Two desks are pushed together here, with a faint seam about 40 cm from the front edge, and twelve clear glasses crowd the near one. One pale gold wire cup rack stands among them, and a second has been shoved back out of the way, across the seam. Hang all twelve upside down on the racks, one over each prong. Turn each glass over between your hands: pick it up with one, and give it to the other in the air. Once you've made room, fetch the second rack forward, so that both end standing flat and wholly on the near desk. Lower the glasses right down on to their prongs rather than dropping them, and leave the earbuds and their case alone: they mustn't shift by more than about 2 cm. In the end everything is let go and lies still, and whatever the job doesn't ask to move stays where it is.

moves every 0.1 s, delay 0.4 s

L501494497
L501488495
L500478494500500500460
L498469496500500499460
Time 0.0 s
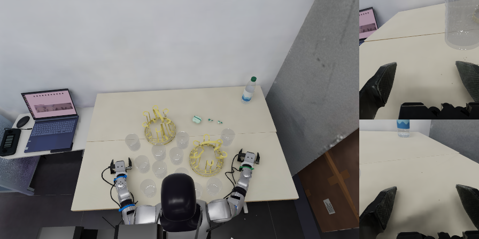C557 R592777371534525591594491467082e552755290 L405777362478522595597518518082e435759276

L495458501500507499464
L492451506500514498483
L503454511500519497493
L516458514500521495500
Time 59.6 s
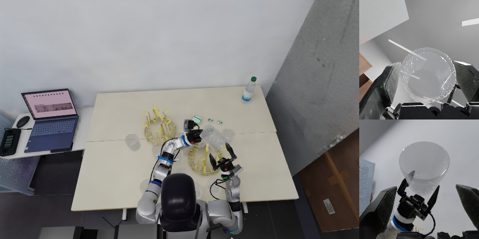C557 R534702337457430557580500560082e551756271 L522690356566425498431440459070e468730322

R521519516487504494500 L501502496511495514490
R525523521484505493500 L499504494514494517490
R527524522483506493500 L499504492515494517490
R527522522483506493500 L499506491515494517490
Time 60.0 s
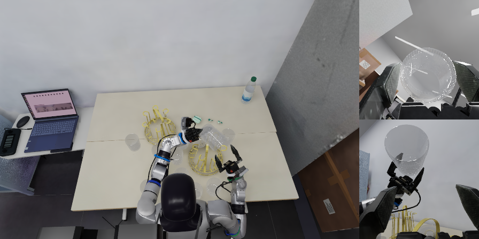C557 R541710340455439565582501557082e554754267 L521688356572431495438439451070e465729323

R527521521483506493500 L498507492516493517490
R528519520484506493500 L497508492516493517490
R528518519484506493500 L496509492515493517490
R527517518484506493500 L496510492515494517490
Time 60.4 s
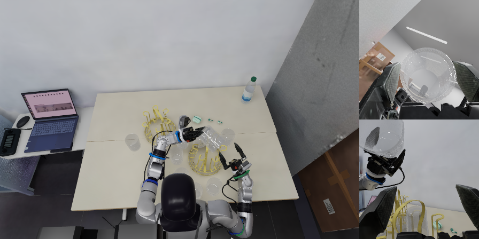C557 R548718349452459578584502553082e560749268 L520688353585448490455438436070e460727324

R527518517483506494500 L496511491515494517490
R526516516484506493500 L495512493515493517490
R526515515484505493500 L494512494515493516490
R524516514484505494500 L494513494515493516490
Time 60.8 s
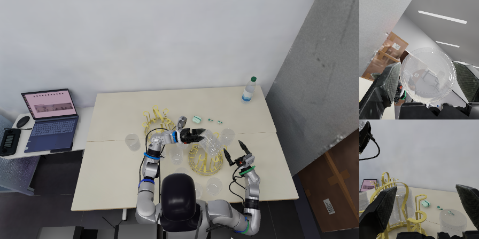C557 R555726356453481586588504548082e566744271 L520690349594469488471443423070e455725325

R522517513483505494500 L494513496515493516490
R519519512483506494500 L494514496515493516490
R517518511484505493500 L493514497515493516490
R513518510484505493500 L492515499514492516490
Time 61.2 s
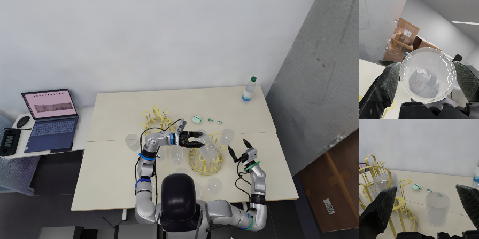C557 R562732362457504590590504543082e570738275 L518694344599491489486454412070e451722325

R512520509483505493500 L492515499514492515490
R508520509483505493500 L493515500514492515490
R506521508483505493500 L494516500514493515490
R501522508484504493500 L495516503513493515490e489485497
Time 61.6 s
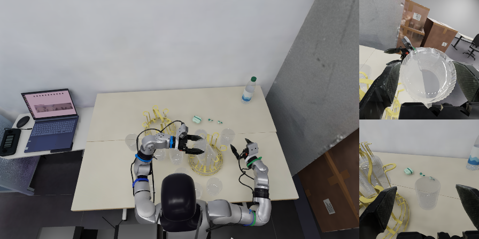C557 R567740367462526589592505538082e573732280 L517699340599514494498470405070e448718325

R497522508485504493500 L496517506512492514490e488485497
R499514505490503495500 L498510508507493508490
R500514504493503497500 L503509508504495504490
R499509506497502498500 L503507512504493503490
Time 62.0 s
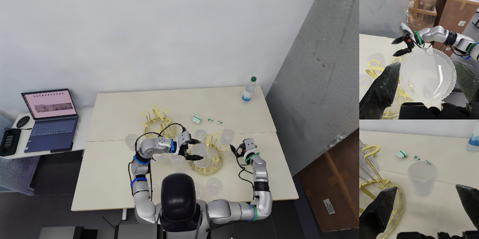C557 R567748370469547582594504534082e574728285 L516705337594535502507489401070e446714325

R498507508499502498500 L504507514505493503490
R501505506500502497500 L502504514504493502490e497494499
R503503506501502498500 L501504514502494500490e494496498
R504501507 L501503514501495498490
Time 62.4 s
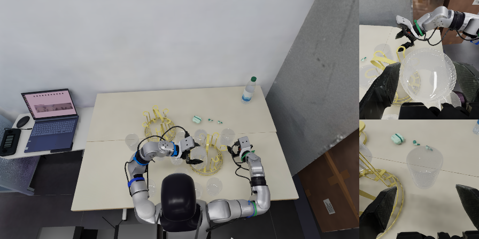C557 R564754372471557577595505532082e573728289 L516710336589545508510498401070e444711324

R504500508502502499500 L502502513500496497490
R504499508503501499500 L501502515500495497490
R504499509503501499500 L500503518500494497490
R504498508503501498500 L500502516500495497490
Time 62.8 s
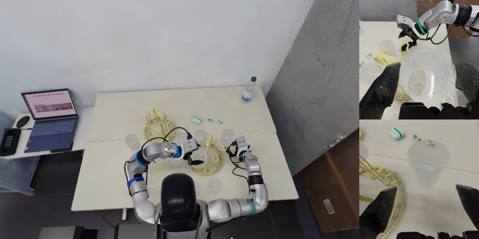C557 R563759373473560575595504531082e572729291 L518713337586549512512502401070e444710324

R504495506503501498500 L499499515501495497490
R504493504503501499500 L499497514501495497490
R504492504 L499496513500495497490
R504492504 L498496513500494497490
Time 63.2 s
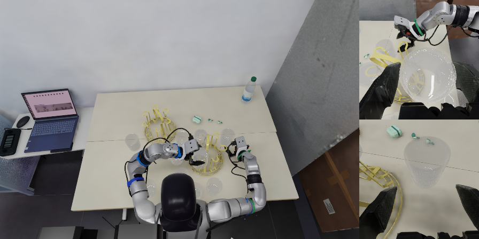C557 R563761374474560576595504530082e572731292 L518716338586549511512502401070e444711324

R504492504 L498495513500494497490
R503493503 L498495513500495497490
R502494502 L498495510500496497490
R501496502 L499496508500497498490
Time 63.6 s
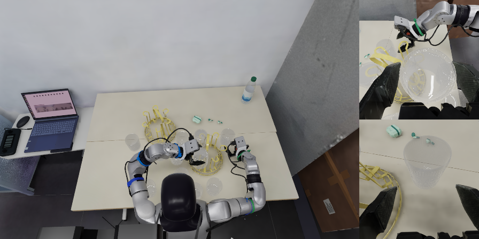C557 R563761374474559576595503530082e571731293 L519716338586549511511503401070e444711324

L499497504
L499498502
hold
hold
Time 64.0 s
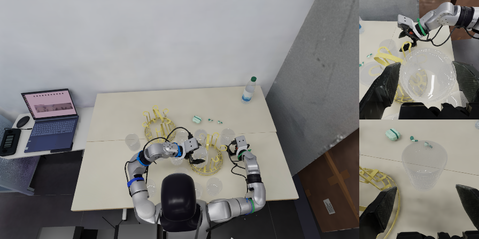C557 R564759375474558577595503530082e571731293 L518715340587547514515502401070e444712324

hold
hold
R499503505 L502503499
R497506510 L503505500501501500490
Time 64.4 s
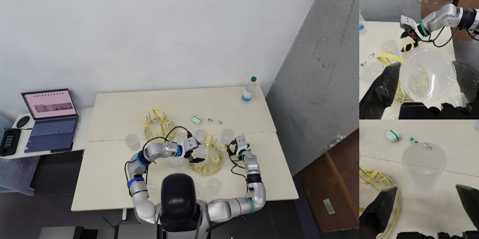C557 R564759375475558578596502530082e571731294 L518715341587547515516502401070e444712324

R495511516 L503509500
R494515518 L502513500
R494518520 L503515500501501500490
R495520521 L504516501
R494520519 L504516503
R495519518 L505518502500500501490
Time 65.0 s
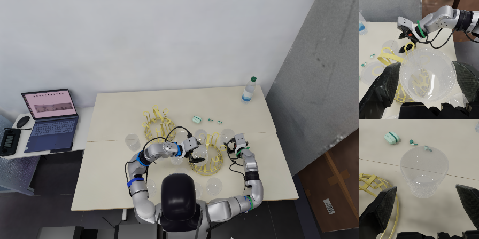C557 R562761381475557578596503529082e569732298 L518717341587546516516503401070e444713324

R497516512 L505520502499500502490
R496512509 L505522501498501503490
R498507504 L503524502498501503490
R496503503 L503525501
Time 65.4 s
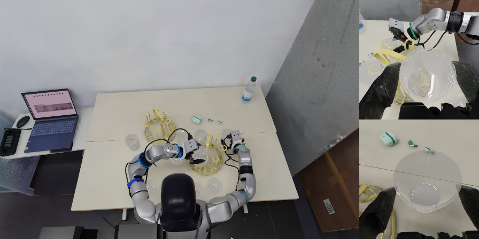C557 R560766388475557578596503529082e564734305 L519722342587546516516503401070e443717324

R496501501500498499477 L502526501499500502490
R495500501500498499477 L503524500499501502490
R495500501500498499484 L503516498
R495500501500498500484 L503513498
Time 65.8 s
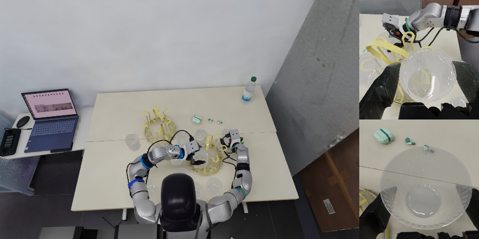C557 R560769390476558578596502528082e561735309 L520730343586549515516501401070e444720324

R496500501499499500484 L502513498
R497500500 L502513498499501501490
L502511497
L502510497
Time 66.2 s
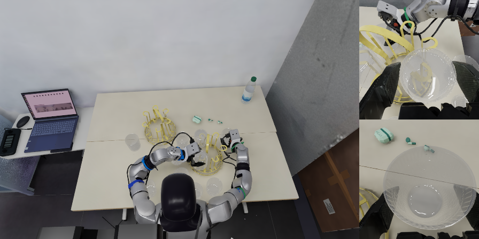C557 R560769391475558578596502529075e561735309 L520736344585550514517500401070e444724323

L502511498
L502507498
L502506497
L502507497499501500490
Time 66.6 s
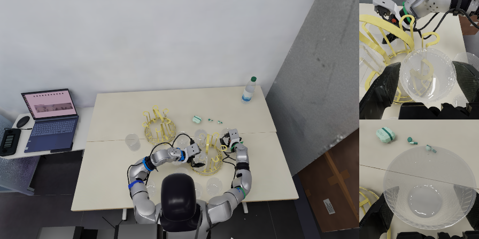C557 R559769391475558577595502530075e561735309 L520739344585551514517499401070e443726322

L502506497
L502503497
L502502497
L502502497
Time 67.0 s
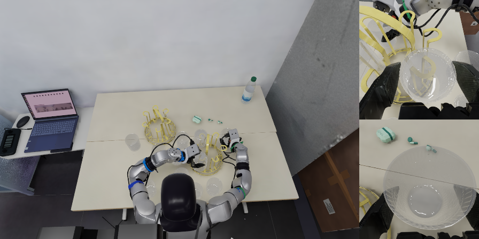C557 R559769391475558577595502530075e561735309 L520742344585551514517499401070e443727322

L502502497
L502502497
L501501497
L501501498
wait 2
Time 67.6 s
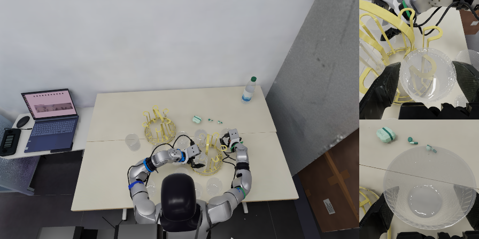C557 R559769391475559577595502530075e561735309 L521742344585552513517498401070e443727322

hold
hold
R501492500
R501484500 L500501500
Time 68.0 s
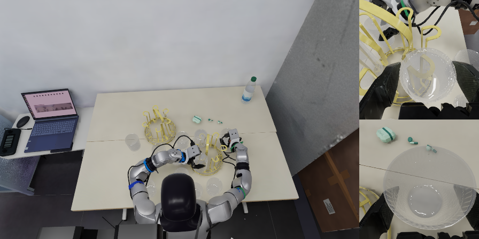C557 R559769391475559577595502530075e561734309 L521743343585552513516498401070e443728322

R500473500 L500501500500500500514
R499463502503499501490 L500501500500500500513
R503457502506499503490 L499501500500500501510
R508454502509499506490 L498503500
R508461503509499506490 L498503500
R505460502511499508490 L493496500
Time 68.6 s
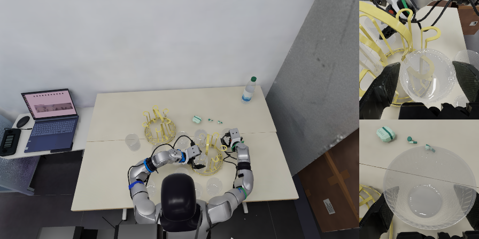C557 R560764389475561575596502530075e563732308 L521742343585550513516499401080e443728322

R502456501514499511490 L487490499
R501462502513499509490 L489490498
R496462501514498510490 L488486495
R494459500516498511490 L484483496
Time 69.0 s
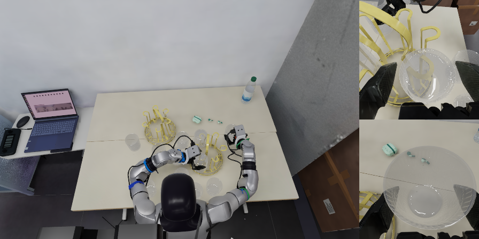C557 R563753389472555579595506530075e566728306 L520743343585552513516499401081e443727322

R492454498518498513490 L478476497499501498500
R490451499519497514490 L476472496498501497500
R489451498520497514490 L481469498494503491500
R489454496519497515490 L485469502490504485500
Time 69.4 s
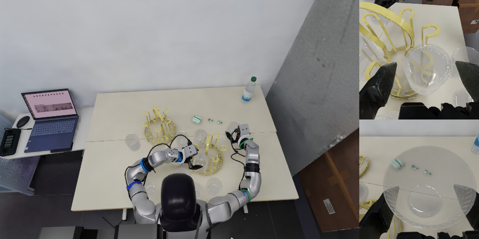C557 R563744387466542584594514531075e568728304 L515739343584552514517500401081e439725321

R487456494519497515490 L493472505488504480500
R487457492519497515490 L496476509488503480500
R485461489518496515490 L499480509489503480500
R485461487519496515490 L500482510489503480500
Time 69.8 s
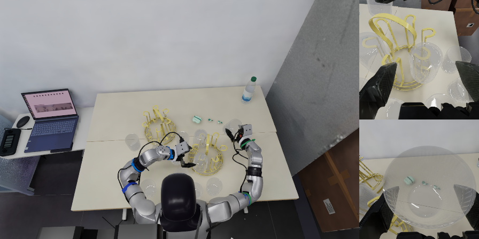C557 R560733386458522588590524537075e568731300 L508729342588546509513494401081e434722319

R484464484518495515490 L500485510489503480500
R484466482518495515490 L500485510489503480500
R484467480517495515490 L500486509489503480500
R483468478517495515490 L500487509489503480500
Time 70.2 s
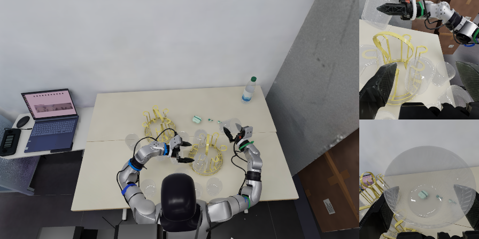C557 R555724382452500588583533545075e568736297 L507723345597524500506477403081e433726318

R484468476517495515490 L499488509489503479500
R484471474517495515490 L500488508489503479500
R484472473516495515490 L500488508489503479500
R484473471515495515490 L500488507489504479500
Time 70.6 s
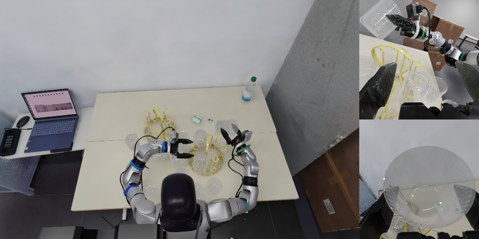C557 R549717376449478583573540555075e565742293 L508719348600501495496465406081e436731317

R484473470515495515490 L499489508489504479500
R484474469515495515490 L499489508489504479500
R486476471514495514490 L500490507490503480500
R488479474512495512490 L500492506491503482500
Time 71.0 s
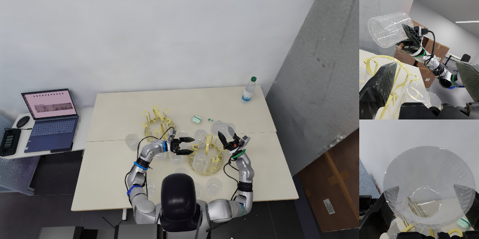C557 R543710367450457575562543566075e560749290 L508716351597476493483457412081e441736317

R492484481508497509490 L499494505494502487500
R493488484507497507490 L500494505495502489500
R493491486506497507490 L501494503496502490500
R493492487505497507490 L502493502496502490500
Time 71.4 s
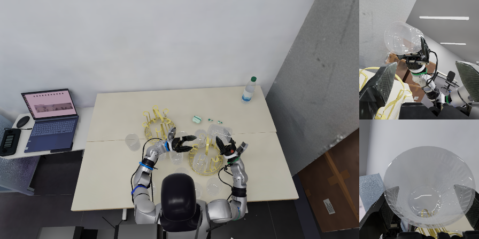C557 R538703358455439565550543575075e555754287 L509713354588454493469453417081e446739318

R494493489504497505490 L502493501498502493500
R496495492503498504490 L503493499499502495500
R497496493503499503490 L505492498500501497500
R497496493503499504490 L506491497
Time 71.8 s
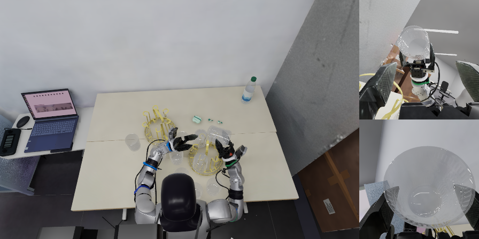C557 R536700354458433561545542578075e552756285 L509713355582443495462452420081e450740318

R497496493503498504490 L508490497
R497497493503498503490 L507490496
R497498495502498503490 L505492496
R498498496502499502490 L502494497
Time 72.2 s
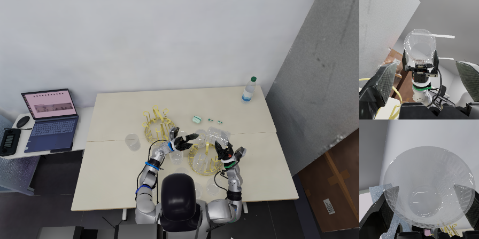C557 R536699351459430558543541580075e551757285 L510712356580441496461452421081e452740318

R499498497 L502494497
R499499498 L501495497
R499499498 L501495497
R499499498 L501497497
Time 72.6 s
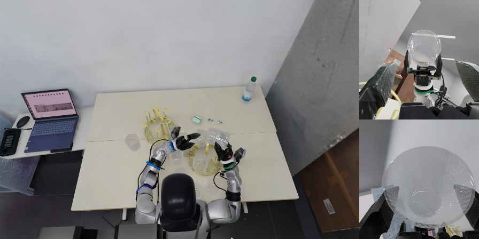C557 R535698350460428557542541581075e550757284 L512711356580441496461453421081e453740318

R499499498 L501498498
R499499498 L501500499
hold
hold
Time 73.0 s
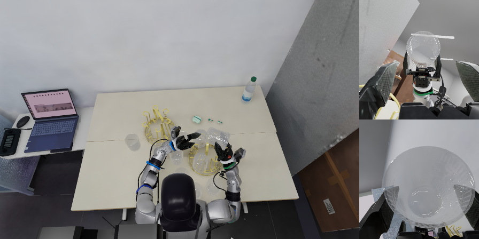C557 R535698350460428557541541581075e550757284 L512709356579440495460454421081e453740319

hold
hold
L503497500
L507493500
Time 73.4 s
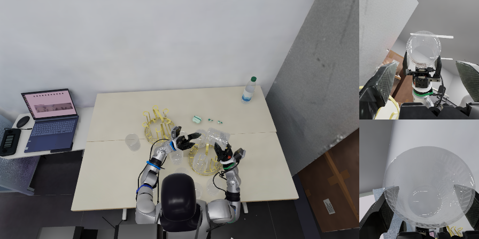C557 R535698350460427556541541582075e550757284 L512709355580440494460454421081e453739319

L513488499499500500500
L516485499
L518483499
L519481498
L519484499
L517486500
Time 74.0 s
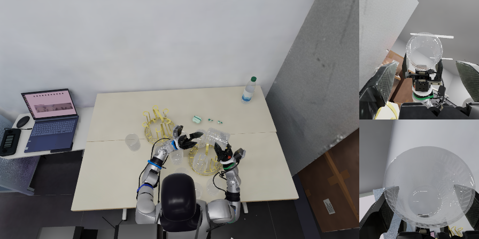C557 R535698350461427556541541582075e550757284 L516706355580440495460453421081e455738320

L513489501
L509492501
L505495501
L502496501
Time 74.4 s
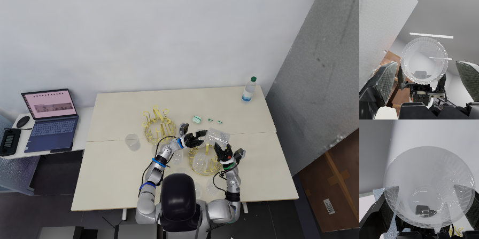C557 R535698350461427556541541582075e550757284 L523700354580440494459454422081e460736321

L501498501500500499474
L500498501500500499474
L500498501500500499484
L499498500500500499485
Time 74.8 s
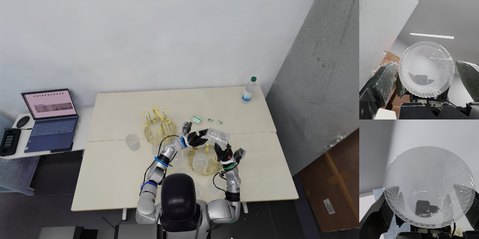C557 R535698350461427556541541582075e550757284 L526698354580440494459453422081e462734322

L499498500500500499485
L499498500
hold
hold
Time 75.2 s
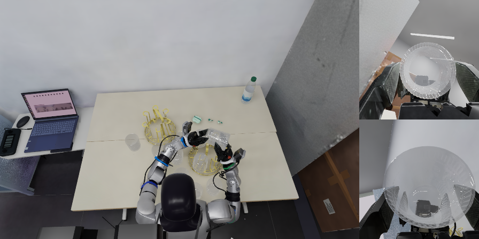C557 R535698350461427556541541582075e550757284 L526698355580440495459453422071e462734322

hold
hold
R500500500500500500514
R500501500500500500508
R500501501499500500506
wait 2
L501502499
L501502499
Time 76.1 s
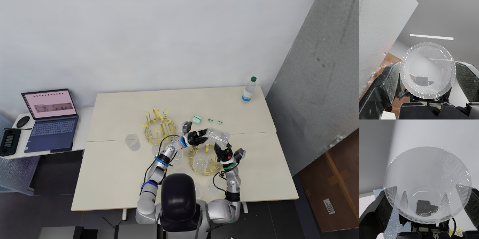C557 R535698349461427555541540582082e550757284 L525698355579439495459453422071e462734322

L501501499
R502504497
R504509494
R507516487
R510521482
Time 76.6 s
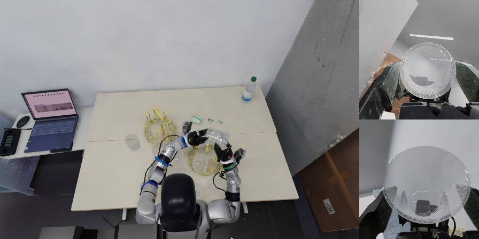C557 R535698350461427556541541582082e550758283 L526698355579439495459453422071e462734322

R508518484
R505512488
R504510491 L499501502502500503490
R505511491 L498501503504500506490
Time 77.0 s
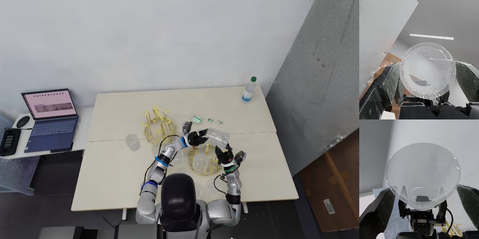C557 R537703346460428557540542581082e549758279 L526698355579439495459453422071e462734322

R507512492 L497501504506499511490
R508512492 L498501503508499513490
R512512492 L497501504509499516490
R516511492 L496502506510498518490
